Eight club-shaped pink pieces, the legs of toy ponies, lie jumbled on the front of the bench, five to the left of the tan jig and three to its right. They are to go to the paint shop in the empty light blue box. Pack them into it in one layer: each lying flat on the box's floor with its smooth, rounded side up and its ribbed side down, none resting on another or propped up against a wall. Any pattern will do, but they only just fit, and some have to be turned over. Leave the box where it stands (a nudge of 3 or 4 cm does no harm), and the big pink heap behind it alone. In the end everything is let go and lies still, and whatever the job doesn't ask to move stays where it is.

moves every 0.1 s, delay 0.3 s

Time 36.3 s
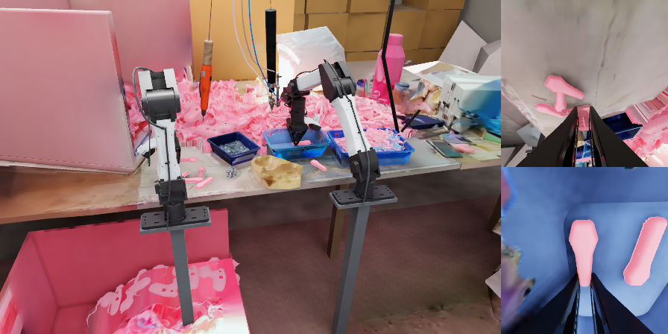C530 R546683609499600500521500402017 L432670544519597517473489596017

L538483514531535497490
R500498501 L553478512539544497490
R499491502502500501500 L561474510544549498490
R498483504504500502500 L563472511548552498490
R491466511510497506500 L563470512552553499490
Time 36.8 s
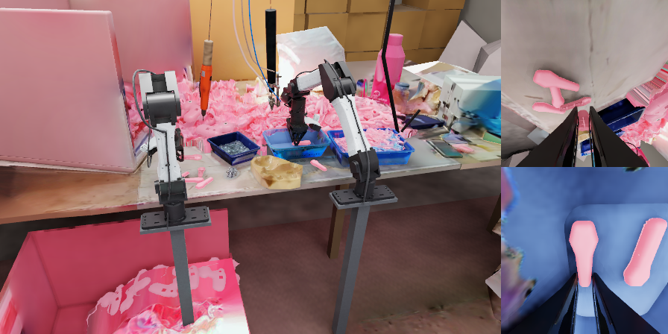C530 R547683609499600500521500402022 L440667546527591531497469595017

R484449518516493511500 L564468512555553500490
R476436512522483519500 L565465511558553501490
R469433503525474525500 L565461511561552501490
R468446481526462527500 L565460509564551500490
R466458469527454528500 L564459505566550499490
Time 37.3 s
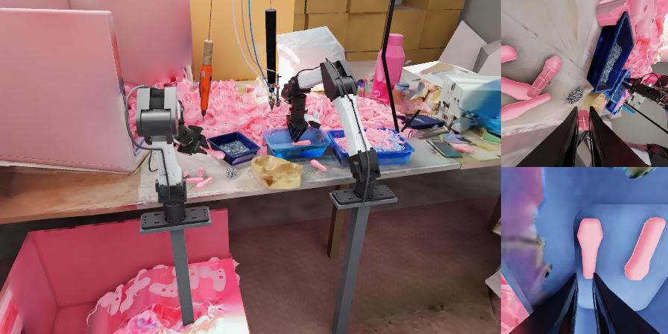C530 R544675612493599509526511404022 L464660548556567549545426550017

R464467462530449528500 L563462502567549497490
R461465463535446530500 L562463498567548496490
R459461465541445531500 L560469497563544494490
R459457464546445532500 L558473495559542492490
R459455464550446531500 L546475498549533492490
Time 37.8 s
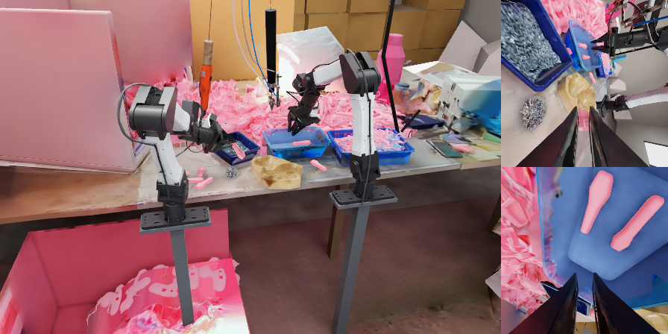C530 R539665594458589518560542432022 L488652550585536538549420466017

R460454462554446532500 L535473501541525491490
R461453460558447532500 L520473500531516492490
R463453457560448533500 L511480497521510494490
R463452453563450533500 L505485496514506496490
R465451450565451534500 L503488496510505497490
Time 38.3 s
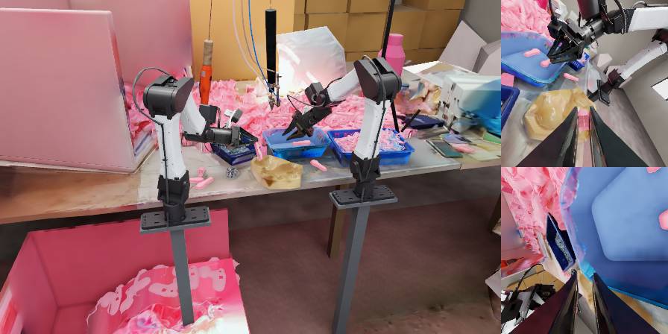C530 R530660576423561515562578499022 L505649550597518515523443421017

R469457448562455533500 L503490496509504497490
R473463447557459532500 L503490497508504497490
R479471456545467527500 L502492497507503498490
R484479465533474522500 L502495498504502498490
R490481479523483516500 L501497499
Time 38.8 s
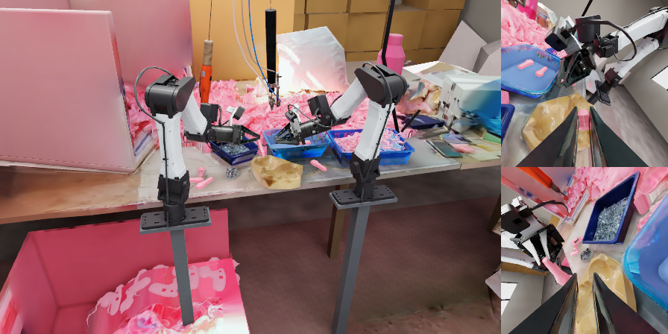C530 R521655560406533498523572565022 L506647550598515513519449416017

R494482486516488512500
R496483490511492509500
R497487491508493507500 L499503500
R497489491506494506500 L499503500
R498490491505494505500 L499503500
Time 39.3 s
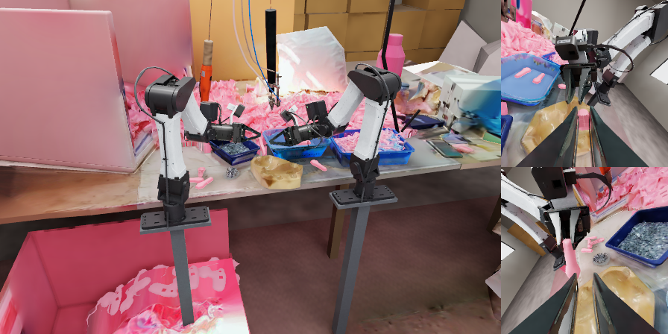C530 R516652551403519483495551586022 L507644549599512511515455412017

R499492493503496504500 L499503500
R500495496502497502500 L499503500
R500497497 L499503500
R499498499 L499503500
R499498500 L499502500
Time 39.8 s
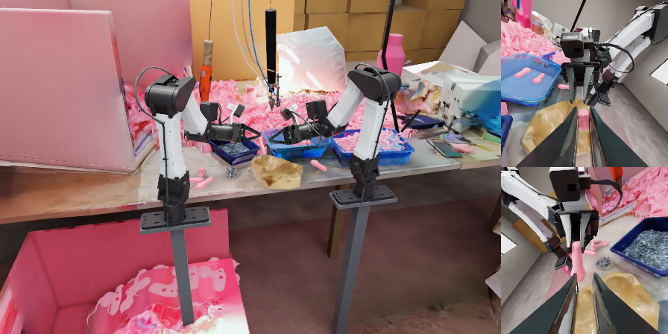C530 R516650549403516480489546588022 L507644549599512511515454413017

R500498501
R500498501
R500498501
hold
hold
hold
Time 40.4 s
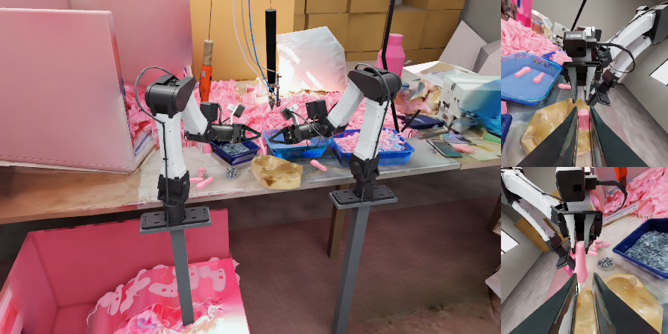C530 R516649549404516479488546588022 L507645549599512511515453413017

R500499502
R499499502
R499499502
R499499502
R495500499498499500514
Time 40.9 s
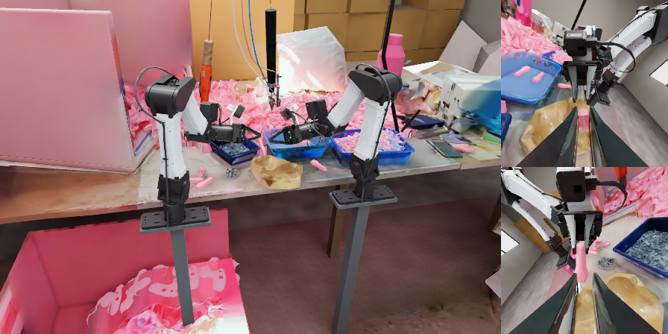C530 R516650548404516479488547588022 L507645549599512511515453413017

R491501497496498499514
R485503493495495498508
R481506491494494498500
R480508491494494497500
R481509492495494497500
